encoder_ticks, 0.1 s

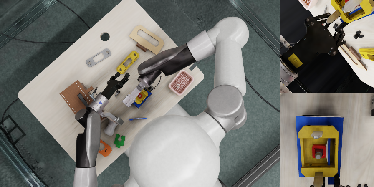R joints 57 46 -99 -110 16 55 34, 258 -118 62, -1 12 -99, 100 9 0, 14. L joints -16 31 45 -96 111 -36 15, 353 -65 199, 19 -92 -35, 57 39 -72, 60. Camera 182 -22 1421, 5 -4 -100, -67 -74 0
2691,2568,917,792,2233,2676,2435,14,1864,2396,2555,955,3307,1643,2218,60

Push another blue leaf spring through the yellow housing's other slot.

2737,2614,920,750,2237,2679,2477,13,1864,2396,2555,955,3307,1643,2218,61
